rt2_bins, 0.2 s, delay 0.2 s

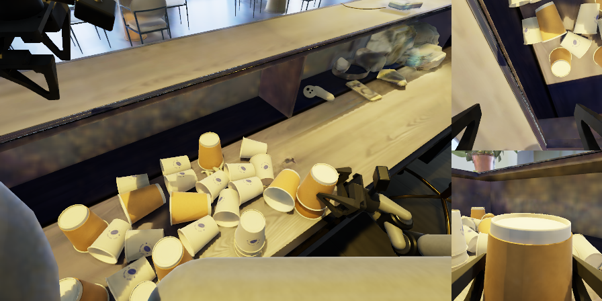R 398 -185 110, 27 93 24, 96 -29 3, 73. L 384 315 416, 19 10 -98, -96 -19 -21, 89. Base. Camera 62 60 574, 70 0 -71, 0 -100 0

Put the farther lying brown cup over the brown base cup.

0 128 128 124 128 128 128 55 128 128 128 128 128 128 2 128 128 128
